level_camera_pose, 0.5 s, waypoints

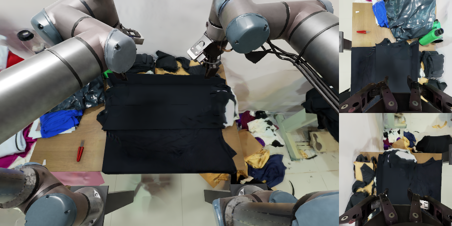R 152 489 424, 1 100 0, 2 0 -100, 56. L -176 490 415, 1 100 1, -1 -1 100, 55. Camera 762, 0 90 43, 100 0 0
R538622356501600500502500400056 L456622354501600501499499600055

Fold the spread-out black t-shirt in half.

done
